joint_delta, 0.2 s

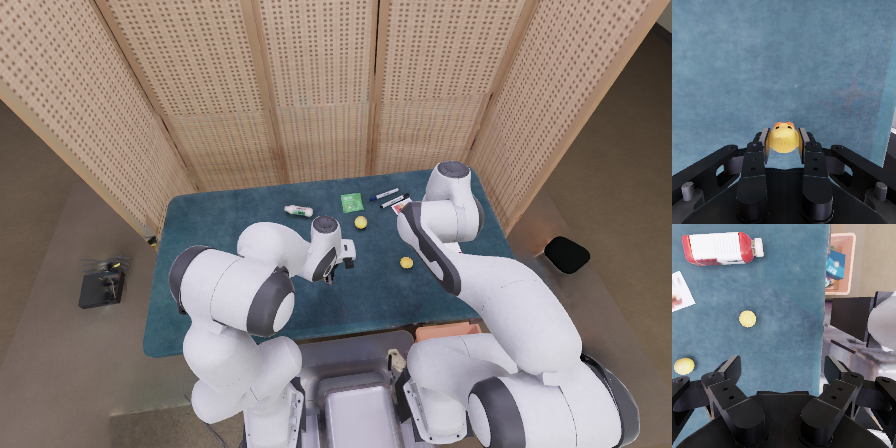R joints 1 -40 0 -153 1 112 45, 331 -239 304, -1 1 -100, -100 -3 1, 85. L joints 25 1 -53 -154 3 155 10, 365 52 87, 1 1 -100, -100 -6 -1, 29. Camera -182 43 1198, 57 -2 -82, -7 -100 -2

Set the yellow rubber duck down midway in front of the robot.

L469606528567654484359471
